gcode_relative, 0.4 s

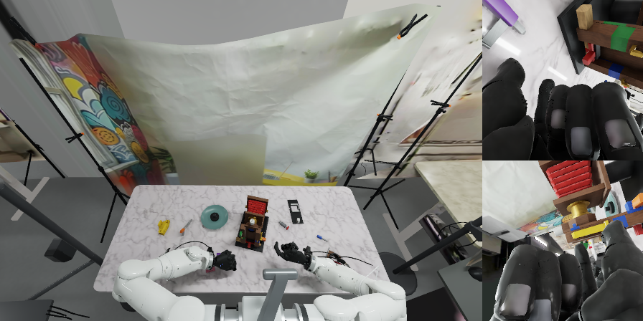R 378 -155 172, 60 57 -56, 2 -71 -70, 32, tips 15 -133 209, 29 -160 196, 12 -122 113, 25 -126 115, 25 -115 98. L 340 121 61, 36 -7 -93, -1 -100 7, 34, tips -17 146 192, -6 179 196, -9 130 109, -4 127 98, 8 126 85. Camera -88 66 1320, 69 -1 -73, -1 -100 1

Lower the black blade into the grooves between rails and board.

T1 G91 G1 X15.9 Y-19.0 Z13.6 A12.1 B6.4 C-8.0 S31.0
T2 G91 G1 X-11.5 Y45.5 Z8.3 A0.4 B14.7 C4.9 S37.0
